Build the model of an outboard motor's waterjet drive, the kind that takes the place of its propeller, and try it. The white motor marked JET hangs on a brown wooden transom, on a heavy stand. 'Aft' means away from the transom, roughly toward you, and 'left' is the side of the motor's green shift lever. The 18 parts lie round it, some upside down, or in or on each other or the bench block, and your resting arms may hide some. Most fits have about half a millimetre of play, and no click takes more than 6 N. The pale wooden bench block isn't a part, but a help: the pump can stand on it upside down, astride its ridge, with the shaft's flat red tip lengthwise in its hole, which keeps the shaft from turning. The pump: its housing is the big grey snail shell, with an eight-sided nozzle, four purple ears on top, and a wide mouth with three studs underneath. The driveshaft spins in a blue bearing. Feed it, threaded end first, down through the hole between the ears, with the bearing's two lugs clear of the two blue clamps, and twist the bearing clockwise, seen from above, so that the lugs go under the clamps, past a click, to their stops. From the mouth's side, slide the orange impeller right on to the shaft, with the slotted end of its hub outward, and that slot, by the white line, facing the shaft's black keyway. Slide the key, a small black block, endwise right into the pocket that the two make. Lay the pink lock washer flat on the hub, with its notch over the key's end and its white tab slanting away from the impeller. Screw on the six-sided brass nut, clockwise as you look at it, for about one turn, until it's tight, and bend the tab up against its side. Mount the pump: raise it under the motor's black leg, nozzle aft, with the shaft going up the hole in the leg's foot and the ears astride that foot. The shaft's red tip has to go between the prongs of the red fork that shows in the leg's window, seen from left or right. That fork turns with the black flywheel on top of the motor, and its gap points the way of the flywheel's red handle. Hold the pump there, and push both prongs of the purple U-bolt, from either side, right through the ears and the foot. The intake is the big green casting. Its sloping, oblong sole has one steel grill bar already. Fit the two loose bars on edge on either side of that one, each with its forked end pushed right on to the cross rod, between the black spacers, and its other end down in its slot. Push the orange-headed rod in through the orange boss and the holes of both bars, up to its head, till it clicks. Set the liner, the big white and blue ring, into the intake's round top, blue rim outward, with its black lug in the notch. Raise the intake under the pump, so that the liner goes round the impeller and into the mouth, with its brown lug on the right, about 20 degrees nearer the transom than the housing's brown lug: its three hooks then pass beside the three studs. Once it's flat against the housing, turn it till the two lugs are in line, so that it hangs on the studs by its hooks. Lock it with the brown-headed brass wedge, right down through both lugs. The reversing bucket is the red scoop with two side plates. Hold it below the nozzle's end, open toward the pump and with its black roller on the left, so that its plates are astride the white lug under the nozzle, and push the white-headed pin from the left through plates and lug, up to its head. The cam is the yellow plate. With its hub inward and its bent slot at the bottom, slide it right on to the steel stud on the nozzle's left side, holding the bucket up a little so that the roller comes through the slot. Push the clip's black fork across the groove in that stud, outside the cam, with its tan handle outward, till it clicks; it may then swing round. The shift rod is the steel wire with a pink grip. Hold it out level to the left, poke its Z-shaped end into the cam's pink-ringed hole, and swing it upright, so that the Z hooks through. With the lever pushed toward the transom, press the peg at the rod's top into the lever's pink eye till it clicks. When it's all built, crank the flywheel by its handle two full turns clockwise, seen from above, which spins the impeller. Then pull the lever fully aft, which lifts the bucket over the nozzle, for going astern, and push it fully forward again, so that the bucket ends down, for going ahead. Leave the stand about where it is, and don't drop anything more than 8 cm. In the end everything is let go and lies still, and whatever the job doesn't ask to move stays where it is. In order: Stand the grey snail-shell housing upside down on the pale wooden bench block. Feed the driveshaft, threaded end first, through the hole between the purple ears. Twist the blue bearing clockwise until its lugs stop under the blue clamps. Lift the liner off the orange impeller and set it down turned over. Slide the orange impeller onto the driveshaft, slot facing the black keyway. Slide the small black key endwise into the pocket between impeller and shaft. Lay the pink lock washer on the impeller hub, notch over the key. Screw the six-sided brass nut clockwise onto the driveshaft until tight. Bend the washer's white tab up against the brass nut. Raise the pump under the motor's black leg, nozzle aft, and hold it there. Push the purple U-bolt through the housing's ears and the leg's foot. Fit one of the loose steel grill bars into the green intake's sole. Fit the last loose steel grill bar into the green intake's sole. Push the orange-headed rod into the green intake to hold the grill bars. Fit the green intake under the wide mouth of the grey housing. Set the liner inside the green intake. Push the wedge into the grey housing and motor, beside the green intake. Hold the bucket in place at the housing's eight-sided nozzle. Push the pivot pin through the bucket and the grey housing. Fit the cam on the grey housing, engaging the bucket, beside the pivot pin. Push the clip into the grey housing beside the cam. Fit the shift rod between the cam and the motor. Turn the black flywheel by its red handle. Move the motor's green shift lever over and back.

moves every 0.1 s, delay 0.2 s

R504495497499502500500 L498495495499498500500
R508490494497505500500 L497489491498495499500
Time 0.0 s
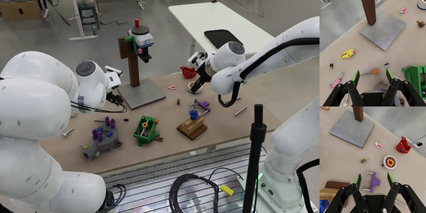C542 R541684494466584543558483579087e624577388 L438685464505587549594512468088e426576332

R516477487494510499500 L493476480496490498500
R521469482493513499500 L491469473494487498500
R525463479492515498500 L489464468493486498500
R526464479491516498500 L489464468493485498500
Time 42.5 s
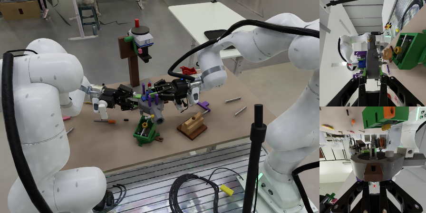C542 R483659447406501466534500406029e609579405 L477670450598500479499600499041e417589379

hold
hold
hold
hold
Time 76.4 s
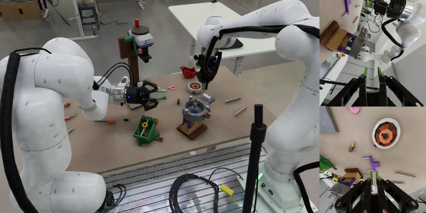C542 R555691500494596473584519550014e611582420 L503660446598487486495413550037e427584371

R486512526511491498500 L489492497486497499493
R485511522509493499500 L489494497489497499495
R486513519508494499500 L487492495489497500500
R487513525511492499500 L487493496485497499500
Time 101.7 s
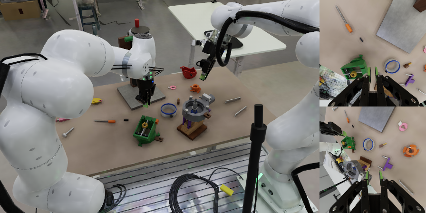C542 R549668487467590471541542581036e617577401 L480684458502600503552496585018e433578353

R498515516506485492506 L492497498500503500500
R498516517506485492507 L496498499
R500513516507485492508 L502501500
R499513515507485492500
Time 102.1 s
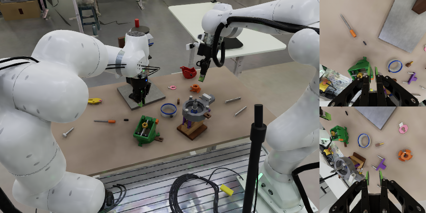C542 R549673493482595473528531591039e615578408 L475682456502600503557496582018e432577349

R499514516506485492505
R499515517506485492500
R499514517507485492506
R499514516507485492500
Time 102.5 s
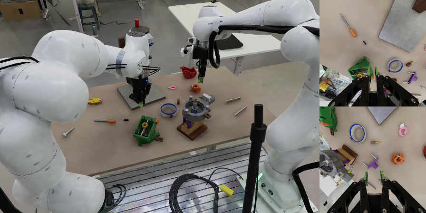C542 R549679499498598480510520597047e611580415 L475682456502600503557497582018e432577349

R499514515507485492500
R499514516506485493500
R499514516506484493500
R499514516506485492500
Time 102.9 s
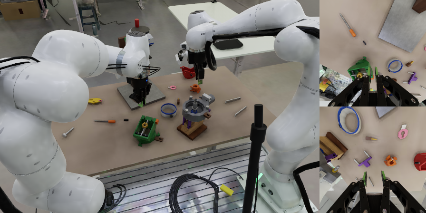C542 R549685505513599491489511599051e608583420 L476682456502600503557497582018e432578349

R498514516507485492500
R498514516507485492500
R499514516507485493500
R500514516507484492500
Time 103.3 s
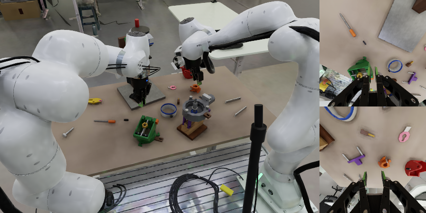C542 R548690512525597504468505595051e605585424 L476682456502600503557497582018e432578349

R499514514506485493500
R499512512506488494500
R499508510504491496500
R499507508504492496500
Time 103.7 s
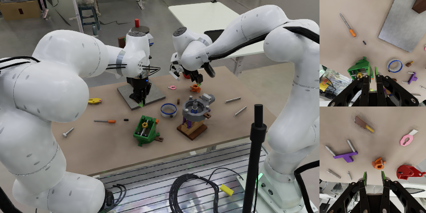C542 R548696518533593519449501586051e602587426 L476682456502600503557497582018e432578349

R499506507503493496500
R499506506503494497500
R499506505502494498500
R499504504502495498500
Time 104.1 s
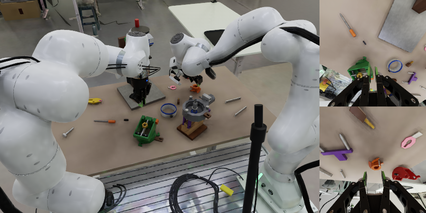C542 R548699522536589527440500580051e601588428 L476682456502600503557497582018e432578349

R499505504502495498500
R499505505503495498500
R499503503502496499500
hold
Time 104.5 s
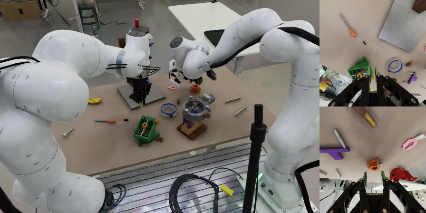C542 R548700524537587532434500575051e600588428 L476682456502600503557497582018e432578349

hold
hold
hold
hold
hold
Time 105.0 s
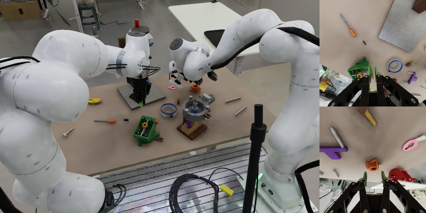C542 R548701524536587534433500574051e600588428 L476682456502600503557497582018e432578349

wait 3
R501503500
R502505501
R504509503
R504510505
R503510505
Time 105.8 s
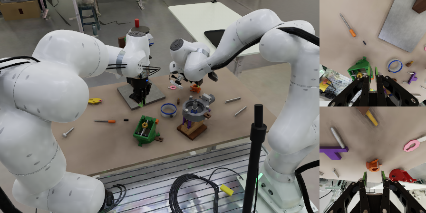C542 R549702524536587534432500574051e600588429 L476682456502600503557497582018e432578349

R501506504
R501504503
R502505504
R503508504
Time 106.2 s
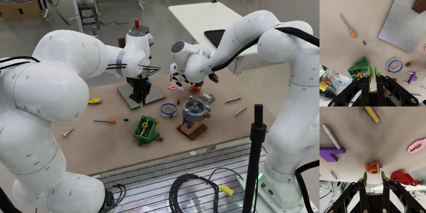C542 R550705525536587533432500574051e600589430 L476682456502600503557497582018e432578349

R502507503
R501504502
R501502502
R501502502
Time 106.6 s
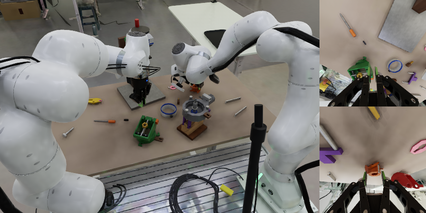C542 R551707526536587533432500574051e600590431 L476682456502600503557497582018e432578349

R500501502
R500501502500501499460
R500500502500501499460
R499501501500500500460
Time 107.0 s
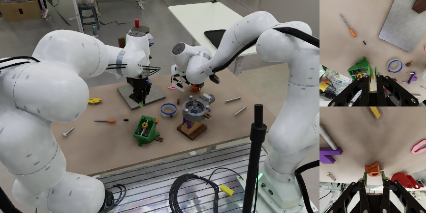C542 R551708526536587533432500574050e600590431 L476682456502600503557497582018e432578349

R499500500500500500460
R499500500500500500460
R500500500500500500460
hold
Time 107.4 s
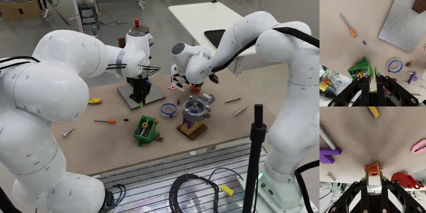C542 R551708527537587533433500574040e599590432 L476682456502600503557497582018e432578349

hold
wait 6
R500497500 L506499496501500498500
R500493500 L512499492502500496500
R500483497500502500490 L521499482504500492500
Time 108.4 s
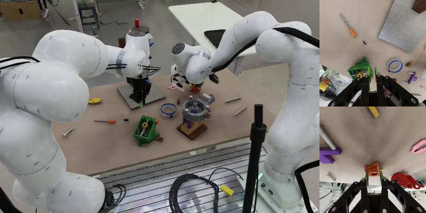C542 R551708527536587533433500574040e600590431 L476682456502600503557496582018e432577349

R499476494500505500490 L526499477505500489500
R499478494500504500490 L522499480504500490500
R498479490500507499490 L521499482504500491500
R498477486499511500490 L525498482505500490500
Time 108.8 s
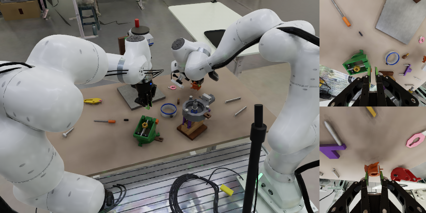C542 R551701525537587533435499576040e601588429 L485682450513599509556485582018e431577342

R496473485499511500490 L527499479505500490500
R495475484500512500490 L524499478505500490500
R497480483500514500490 L526499480505500489500
R496482484499512500490 L525499480505500490500
